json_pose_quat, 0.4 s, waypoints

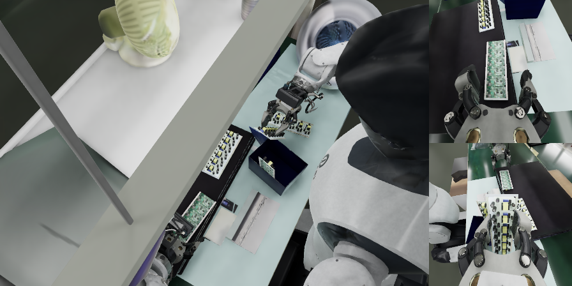R 301 -170 227, 19 90 -39, 98 -21 -1, 44. L 379 193 120, -2 -86 -51, -98 11 -14, 88. Camera 169 409 1187, 23 -42 -88, -87 -49 0
{"right": {"position": [0.301, -0.170, 0.227], "rotation": [0.349, -0.650, -0.522, -0.428], "gripper": 0.044}, "left": {"position": [0.379, 0.193, 0.120], "rotation": [0.325, 0.554, -0.669, 0.374], "gripper": 0.088}}

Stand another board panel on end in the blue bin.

{"right": {"position": [0.254, -0.133, 0.247], "rotation": [0.433, -0.554, -0.421, -0.572], "gripper": 0.000}, "left": {"position": [0.403, 0.241, 0.101], "rotation": [0.276, 0.577, -0.685, 0.348]}}
